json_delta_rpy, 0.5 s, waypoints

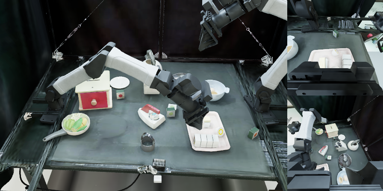R 46 -165 313, 11 74 -66, 99 -16 -1, 74. L -146 -155 57, -2 -74 -67, -100 2 1, 35. Camera -941 51 846, 78 1 -63, 1 -100 0

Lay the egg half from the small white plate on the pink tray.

{"right": {"position": {"x": -0.1, "y": 0.2, "z": 0.2}}, "left": {"position": {"x": -1.0, "y": 3.3, "z": -28.7}, "rotation": {"roll": 0.9, "pitch": -0.2, "yaw": 0.0}, "grip": 0.38}}
